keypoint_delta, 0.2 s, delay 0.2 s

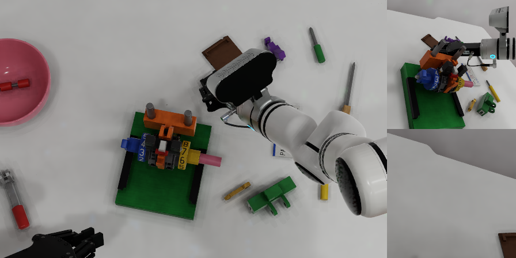R 32 1014 405, -42 70 58, 81 0 59, 22. L -136 864 119, 73 53 43, 68 -60 -42, 15. Camera 1035, 0 95 30, 100 0 0

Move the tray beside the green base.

R499458495515500509480500484 L500500500497503502503498498
